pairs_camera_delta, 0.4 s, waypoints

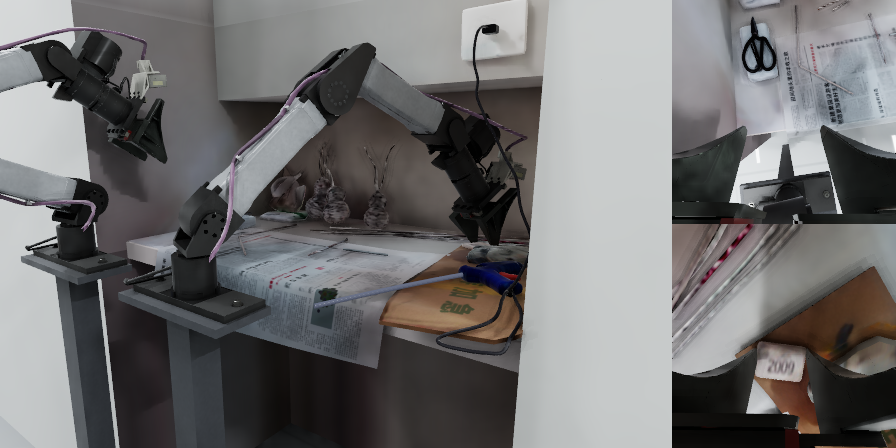R 300 31 956, 56 75 35, 40 12 -91, 57. L -377 -144 976, 58 43 69, 71 14 -69, 87. Camera 258, 0 -98 -20

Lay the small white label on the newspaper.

R: position x=-65 y=-53 z=+11 rotation rx=+6.9 ry=+3.3 rz=-12.6 grip=-12 | L: position x=+0 y=+0 z=+0
